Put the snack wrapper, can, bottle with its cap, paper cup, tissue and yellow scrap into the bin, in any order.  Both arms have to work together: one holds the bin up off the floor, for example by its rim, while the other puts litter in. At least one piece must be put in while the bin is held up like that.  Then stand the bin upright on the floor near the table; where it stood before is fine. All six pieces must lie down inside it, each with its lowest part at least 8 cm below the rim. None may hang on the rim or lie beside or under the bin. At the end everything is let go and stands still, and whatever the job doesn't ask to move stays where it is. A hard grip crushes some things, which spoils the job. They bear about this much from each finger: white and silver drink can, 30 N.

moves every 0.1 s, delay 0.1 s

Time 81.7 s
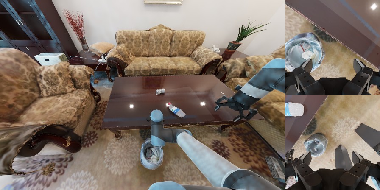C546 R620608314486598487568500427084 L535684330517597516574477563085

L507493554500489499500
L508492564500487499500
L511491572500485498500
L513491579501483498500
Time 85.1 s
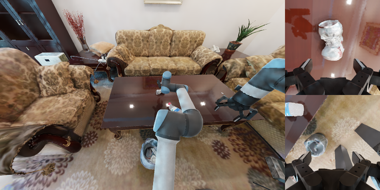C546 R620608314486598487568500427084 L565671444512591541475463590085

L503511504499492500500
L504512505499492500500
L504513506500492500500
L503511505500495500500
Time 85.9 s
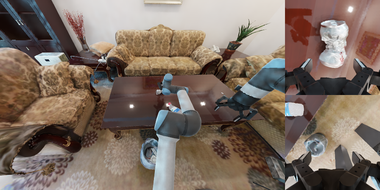C546 R620608314486598487568500427084 L566679447507591541465464586085

L501506503
L500506503
L501506503
L501508504
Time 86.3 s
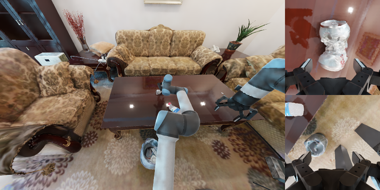C546 R620608314486598487568500427084 L566682448507591541464464586085

L500507503
L500506504
L500506503
L500505503
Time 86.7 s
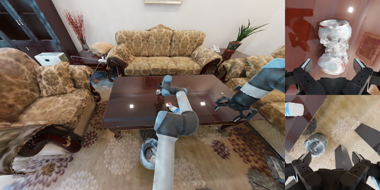C546 R620608314486598487568500427084 L566684449507591541464464586085

L500503502
L500503502
L500503502
L500504502
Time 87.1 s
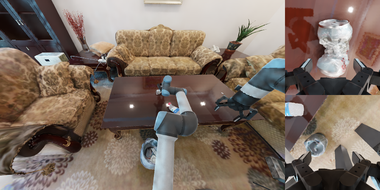C546 R620608314486598487568500427084 L566686450506591541464464586085

L500503502
L499503502
L499502502
L499502502
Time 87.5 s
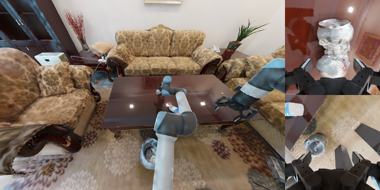C546 R620608314486598487568500427084 L566687450506591541464464586085

L500503501
L500503502
L500503502
L500503502
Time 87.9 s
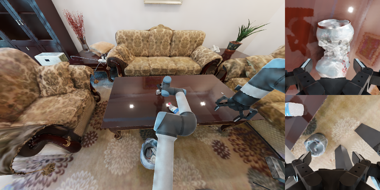C546 R620608314486598487568500427084 L566688451506591541464464586085

L500503501
L500502501
L500502501
L500502501
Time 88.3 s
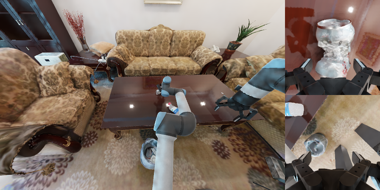C546 R620608314486598487568500427084 L566688451506591541464464586085

L500502501500500500492
L500501501501500500492
L500500501501500500492
hold
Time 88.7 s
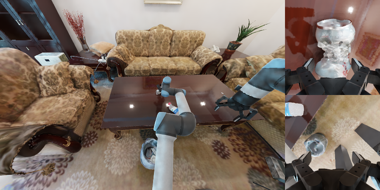C546 R620608314486598487568500427084 L565690451506591541464464586076

L500497501
hold
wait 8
L500499500500500500495
L499499501500500500495
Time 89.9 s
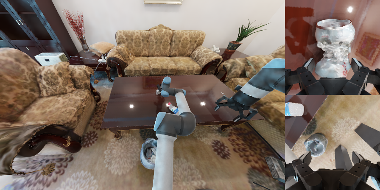C546 R620608314486598487568500427084 L566689451506591542464463586076

L499499501500500500495
hold
hold
hold
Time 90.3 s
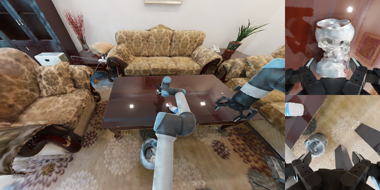C546 R620608314486598487568500427084 L565689452506591542464463586071

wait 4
L500501500499500500505
L500501500499500500505
L500500500500500500496
L500500500500500500494
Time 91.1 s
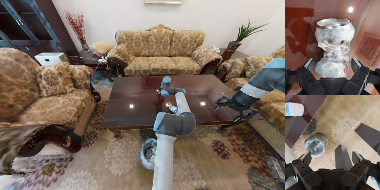C546 R620608314486598487568500427084 L565689452506591541464464586076

L500499500500500500495
L500498500
hold
hold
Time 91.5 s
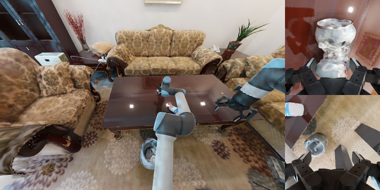C546 R620608314486598487568500427084 L565689451506591541464464586070

L500497500
L500498500
L500498500
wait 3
L500499500500500500505
L500499500500500500505
L500499500500500500496
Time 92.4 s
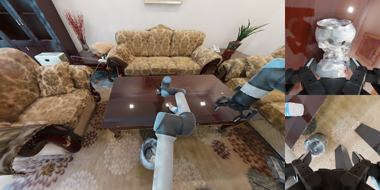C546 R620608314486598487568500427084 L565689451506591541464464586075

L500498501500500500494
L500499500500500500494
hold
L500502500
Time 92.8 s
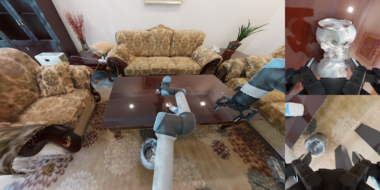C546 R620608314486598487568500427084 L565689451506591541464464586068

hold
hold
L500504499
L500503499
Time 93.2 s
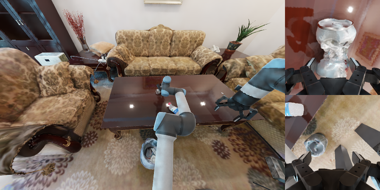C546 R620608314486598487568500427084 L565688452507591541464464586068

L500503499
hold
hold
L501493496
L502485491501500499500
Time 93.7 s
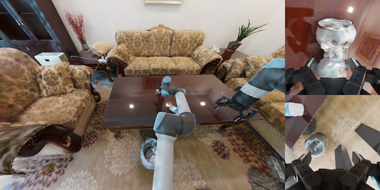C546 R620608314486598487568500427084 L565688451506591541464464586068

L501469481500497499500
L499459474500495499500
L495457466498489498500
L492461462498486497500
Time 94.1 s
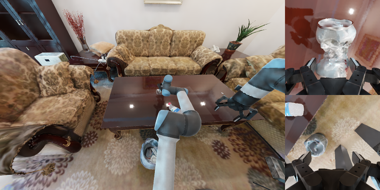C546 R620608314486598487568500427084 L564678443505591540459465584068

L492469467498486497500
L494474475499490498500
L498485488500495499500
L501491495
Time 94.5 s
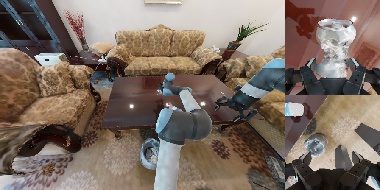C546 R620608314486598487568500427084 L561670432502592538446469578068

L502494500
L502495500
L502495500
L502494501
L501495500
L500497500
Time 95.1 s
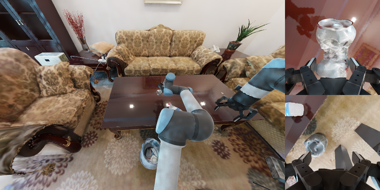C546 R620608314486598487568500427084 L562669432502592539446469578068

hold
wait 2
L499500498500499500500
L495500493499497499500
L490500483498494498500
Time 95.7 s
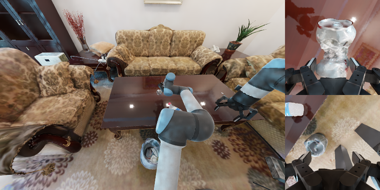C546 R620608314486598487568500427084 L562669432502592539445469577068

L484500473497491497500
L479501462496488496500
L474502453496485495500
L470504443495483494500
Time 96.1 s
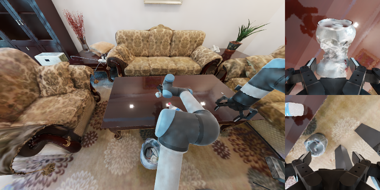C546 R620608314486598487568500427084 L555669419501594535433475570068

L468505434495482494500
L466507425495480494500
L466508418495479494500
L466510411494478494500
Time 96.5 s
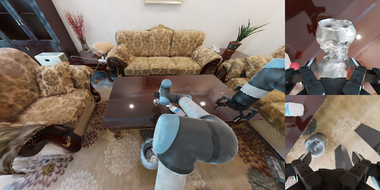C546 R620608314486598487568500427084 L544671394500596529417484553068

L468511407494478494500
L470513404494478495500
L472515404495479495500
L475516405495480496500
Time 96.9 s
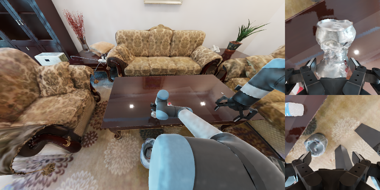C546 R620608314486598487568500427084 L533675359499598522405493529068

L478516409495481496500
L482515416496483497500
L485514426496485497500
L488513439497488498500
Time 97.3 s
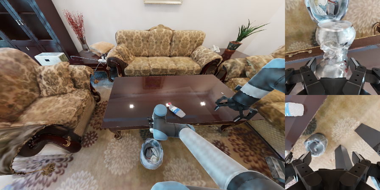C546 R620608314486598487568500427084 L527680332499599517401497510068

L491510454497491498500
L494507471499494499500
L497503487
L499502496
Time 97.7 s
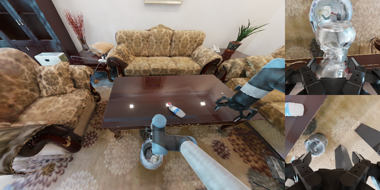C546 R620608314486598487568500427084 L524683316499599515400499499068

L500501498
L500501498
L500502499
L499502499
L500502499
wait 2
L500506500499499500500
L501521502498496499500
L501543502497491498500
